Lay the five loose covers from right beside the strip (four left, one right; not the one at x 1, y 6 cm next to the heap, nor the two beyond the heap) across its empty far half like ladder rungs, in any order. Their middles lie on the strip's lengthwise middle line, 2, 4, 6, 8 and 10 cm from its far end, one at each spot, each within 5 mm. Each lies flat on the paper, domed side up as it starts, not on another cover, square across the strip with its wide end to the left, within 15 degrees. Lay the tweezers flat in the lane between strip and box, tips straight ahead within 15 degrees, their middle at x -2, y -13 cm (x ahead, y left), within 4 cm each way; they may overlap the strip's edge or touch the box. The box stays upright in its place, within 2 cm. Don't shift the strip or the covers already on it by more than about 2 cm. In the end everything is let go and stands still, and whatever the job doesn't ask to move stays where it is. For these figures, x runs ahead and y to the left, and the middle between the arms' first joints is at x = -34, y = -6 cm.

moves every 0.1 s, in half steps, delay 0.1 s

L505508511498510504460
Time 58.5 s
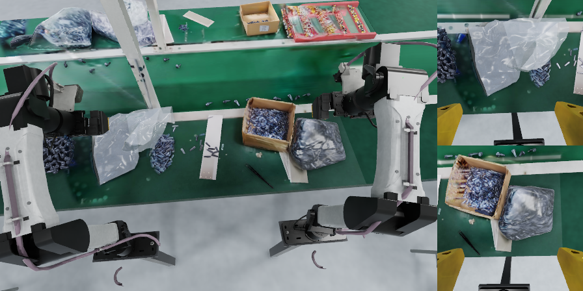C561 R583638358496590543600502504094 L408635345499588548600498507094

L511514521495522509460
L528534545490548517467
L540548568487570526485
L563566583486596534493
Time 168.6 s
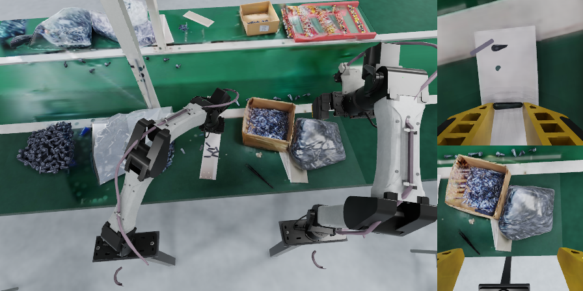C561 R583638358496590543600502504094 L493710391503594535599502485028

L504502498
hold
hold
hold
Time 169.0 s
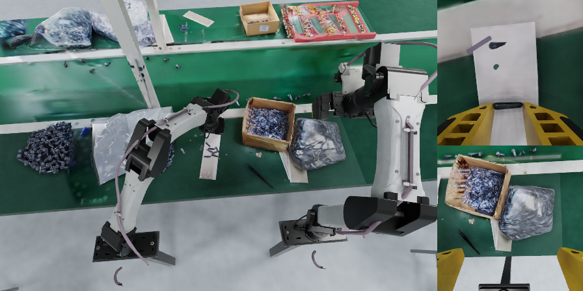C561 R583638358496590543600502504094 L493710390504594534599501485028

hold
L500500500
L498502500
L498502498
L498504498
L498502498
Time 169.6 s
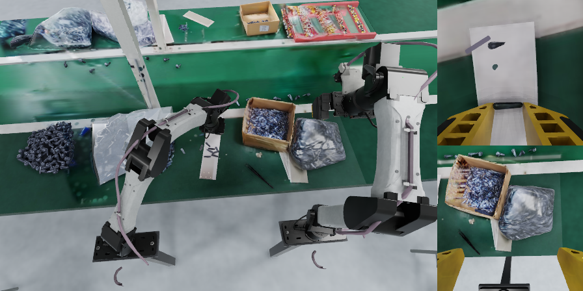C561 R583638358496590543600502504094 L493710390504594534599501485028

hold
hold
hold
L498500498500498498514
L498498500500498498512
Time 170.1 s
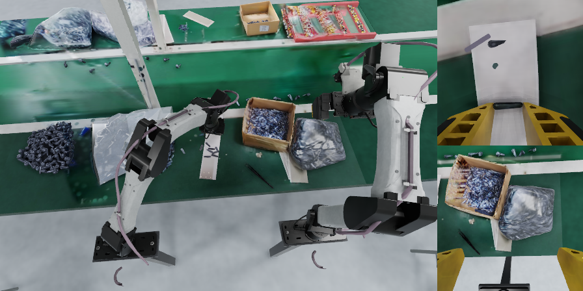C561 R583638358496590543600502504094 L493711390504594534599501485030

L500496500500500498507
L500494502
L500494502
L498494502
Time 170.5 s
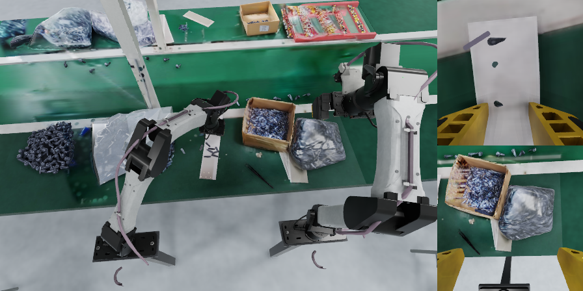C561 R583638358496590543600502504094 L493712390504594534599501485039

L498494502
L498494502
L501470506506500497500
L503448510509500495500
L503430510511506495500
L503414508514512496500
L493418491507544509500
L479434474501574526500
L471456457492606537500
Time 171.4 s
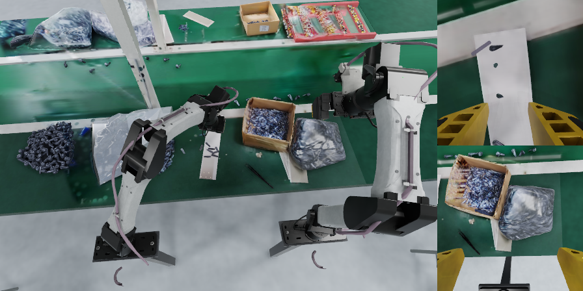C561 R583638358496590543600502504094 L493704389507593535597502476039

L466470450489628542500
L463476446485640538500
L459474449484646534500
L464482450481642526500
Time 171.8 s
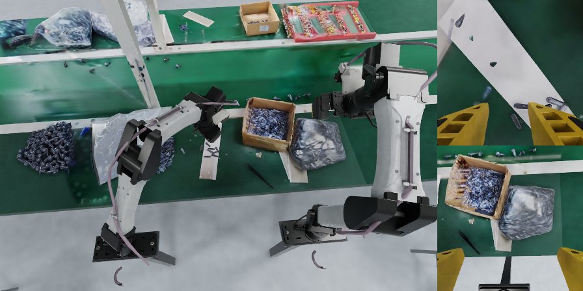C561 R583638358496590543600502504094 L487703379503598519565513425039

L468492452478638519500
L475504459481616510500
L480516468483594506500
L488514481490562501500
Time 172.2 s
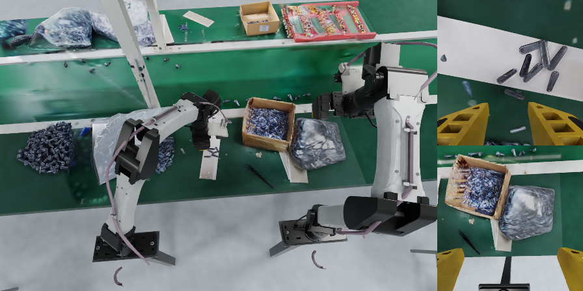C561 R583638358496590543600502504094 L482705371500600504507504400039

L493510491494538499500
L493506493494520499500
L496500498498510498500
L496500500498506498500
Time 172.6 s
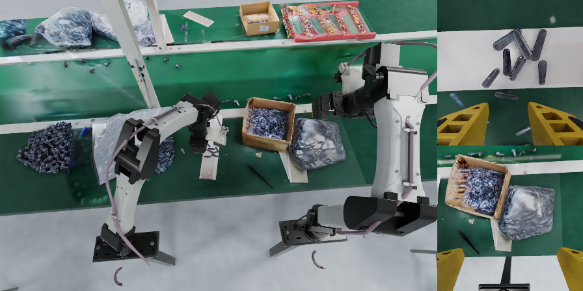C561 R583638358496590543600502504094 L481707369499600501488501401039

hold
hold
hold
hold
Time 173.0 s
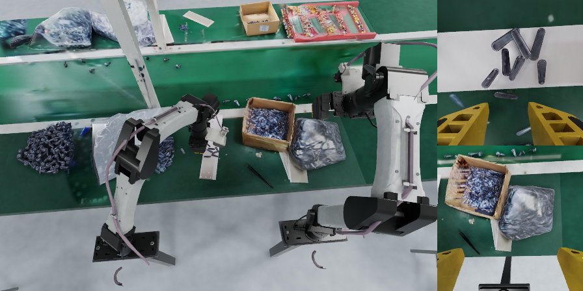C561 R583638358496590543600502504094 L481707369500600501487501401039

hold
hold
hold
hold
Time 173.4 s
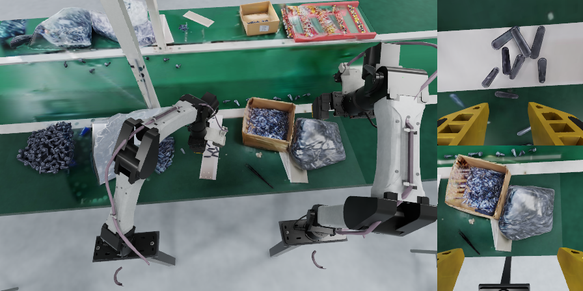C561 R583638358496590543600502504094 L481707370500600500486500401039

L498506502
L498514504502496500500
L497524504
L496532502
L496528500
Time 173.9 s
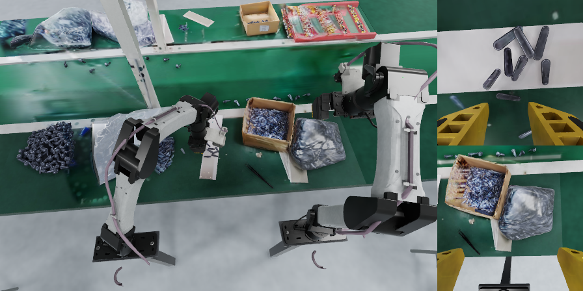C561 R583638358496590543600502504094 L481708370501600501486501401039

L496528498
L496524498
L496522498
L498520498
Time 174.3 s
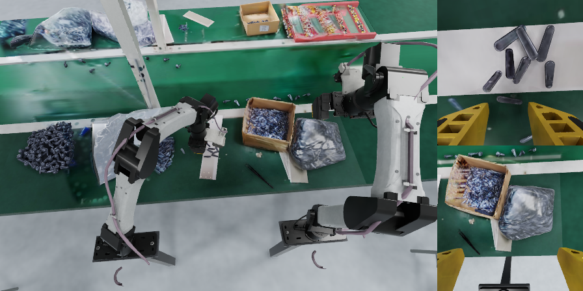C561 R583638358496590543600502504094 L480709370501600502486502401039

L498520498
L498520498
L498520498
L498516498
L498510498
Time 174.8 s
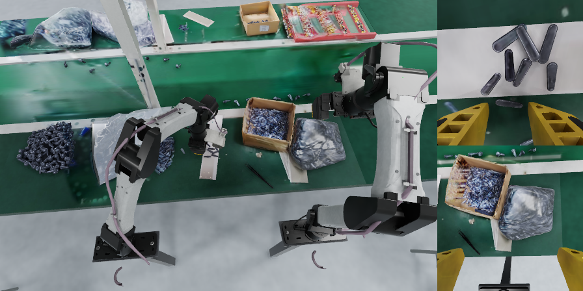C561 R583638358496590543600502504094 L480711370501600501486501401039

L498504500
hold
hold
hold
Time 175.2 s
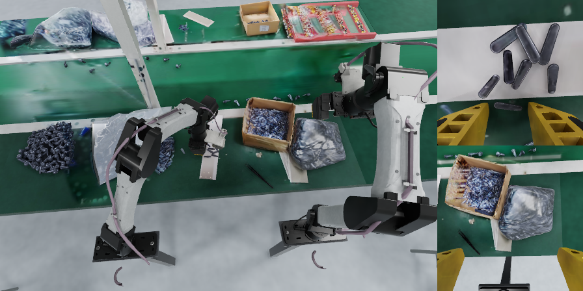C561 R583638358496590543600502504094 L480712370501600500487501401039

hold
L500500500500498500481
L500500500500498500481
L500500500500498500491
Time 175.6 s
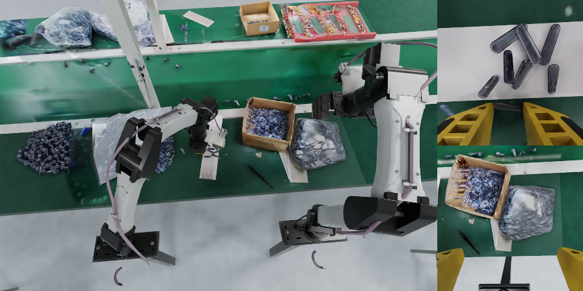C561 R583638358496590543600502504094 L480712370501600500488501401028

L500500500500500500493
L500500500500500500493
L500500500500500500493
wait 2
L503470508508500497490
L508440513513500492490
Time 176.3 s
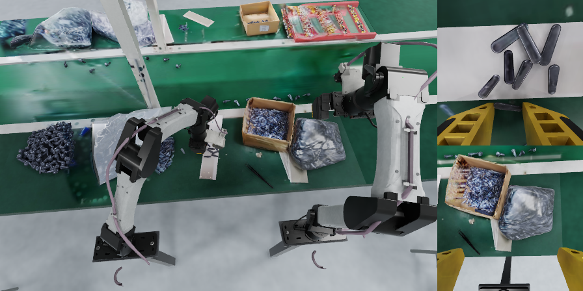C561 R583638358496590543600502504094 L480712370501600500488500401028

L510420517519494490490
L513400523524488485490
L518404530528460482490
L522420534528434480490
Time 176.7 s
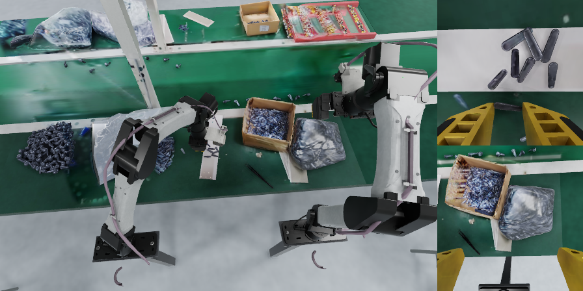C561 R583638358496590543600502504094 L481707372504600506492506400028

L522444532523402477490
L520458530521382473490
L522458530520368467490
L528452529521362461490
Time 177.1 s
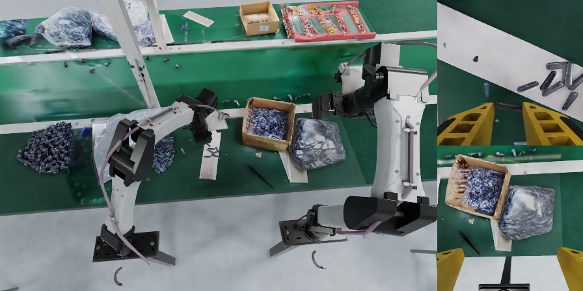C561 R583638358496590543600502504094 L484704378508598519539515409028

L529452527521362455490
L529452525520362451490
L523464523516372452490
L521474522515380454490
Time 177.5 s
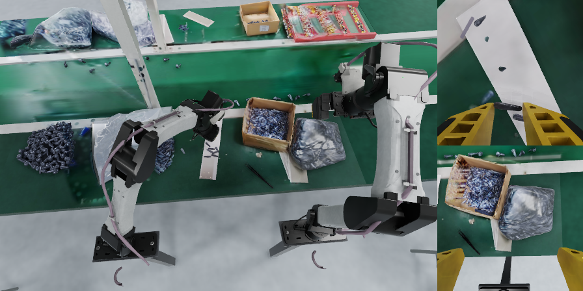C561 R583638358496590543600502504094 L489705382508594533589508455028

L516486518512404462490
L514500514511424471490
L509510507508452483490
L504516500503472494490
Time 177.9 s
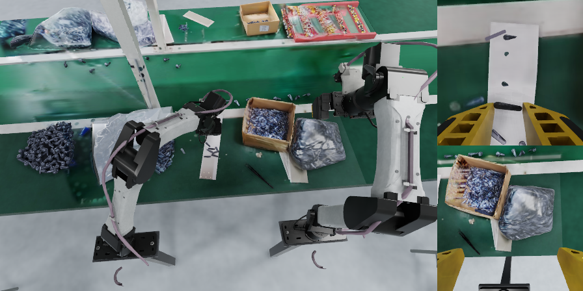C561 R583638358496590543600502504094 L491704386509590542600490500028

L502514496502486500490
L504506498502494502490
L506498497
L506496497
